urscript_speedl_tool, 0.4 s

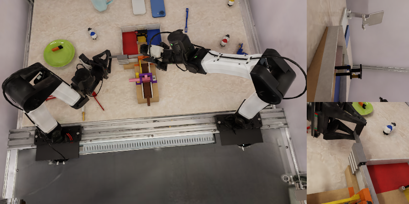R -34 767 416, -85 47 23, 14 -23 96, 17. L -203 814 450, 40 12 91, -2 -99 14, 42. Camera 912, 0 96 28, 100 0 0

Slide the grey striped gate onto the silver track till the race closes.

speedl(in_tool([0.000, 0.000, 0.000, 0.00, 0.00, 0.00]), a=5) # right
rq_move(210) # right
speedl(in_tool([-0.015, 0.000, 0.008, 0.00, 0.00, 0.00]), a=5) # left
rq_move(175) # left
